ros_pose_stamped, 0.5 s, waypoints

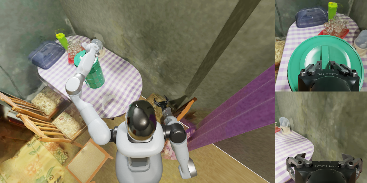R 415 -216 226, 95 16 -27, 16 -99 -3, 102. L 768 461 400, 44 46 -77, 72 -69 0, 23. Camera -190 29 1470, 47 -3 -88, -5 -100 1
right_pose: {position: {x: 0.4153, y: -0.2156, z: 0.2259}, orientation: {x: -0.796, y: -0.055, z: -0.600, w: 0.059}}
right_gripper: {position: 0.1018}
left_pose: {position: {x: 0.7683, y: 0.4612, z: 0.3996}, orientation: {x: -0.866, y: -0.368, z: -0.313, w: 0.132}}
left_gripper: {position: 0.0227}

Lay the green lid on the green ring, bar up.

left_pose: {position: {x: 0.7681, y: 0.4620, z: 0.4001}, orientation: {x: -0.866, y: -0.367, z: -0.313, w: 0.132}}
left_gripper: {position: 0.0437}
